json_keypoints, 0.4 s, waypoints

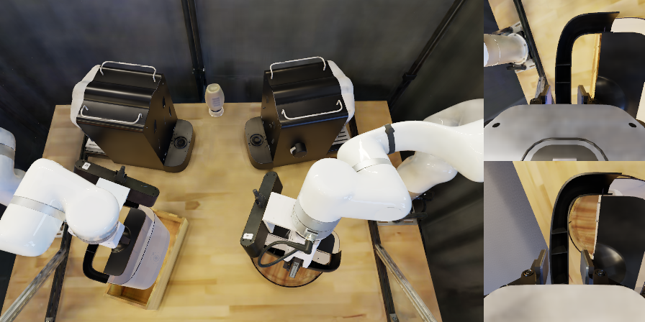R -217 -170 268, -23 9 -97, 90 -35 -25, 41. L -147 275 242, 10 35 -93, -29 -88 -37, 40. Camera -327 -55 1004, 43 -1 -90, -4 -100 0
{"right": {"points": [-189.7, -180.4, 384.7, -244.9, -158.8, 276.0, -189.5, -180.3, 260.9]}, "left": {"points": [-158.6, 232.4, 353.7, -155.5, 248.5, 231.1, -138.2, 301.3, 253.1]}}

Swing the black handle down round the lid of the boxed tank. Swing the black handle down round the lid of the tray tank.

{"right": {"points": [-231.3, -165.9, 388.0, -250.4, -158.5, 265.7, -192.1, -180.3, 271.2]}, "left": {"points": [-143.2, 276.7, 358.1, -152.0, 249.0, 237.5, -133.4, 308.6, 238.7]}}
